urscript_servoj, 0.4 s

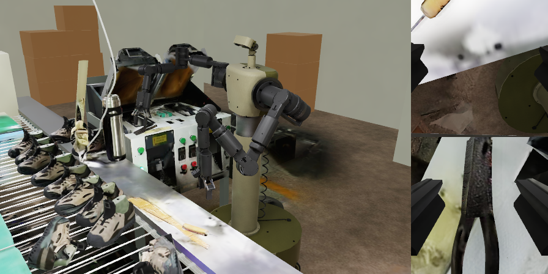R joints 4 32 -4 -74 102 72 -28, 507 -478 199, 26 23 -94, 67 -74 0, 55. L joints -124 -80 111 -111 -34 139 -39, 399 406 149, -4 -3 -100, 0 -100 3, 78. Camera 863 1675 897, -32 -88 -34, -94 34 0
servoj([0.0760, 0.5572, -0.0762, -1.2989, 1.7725, 1.2591, -0.4831]) # right
rq_move(75) # right
servoj([-2.1726, -1.3940, 1.9420, -1.9437, -0.6021, 2.4181, -0.6837]) # left
rq_move(0) # left

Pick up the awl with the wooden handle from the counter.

servoj([0.0938, 0.5568, -0.0708, -1.2989, 1.7755, 1.2791, -0.4792]) # right
rq_move(73) # right
servoj([-2.1743, -1.3912, 1.9441, -1.9386, -0.6040, 2.4127, -0.6809]) # left
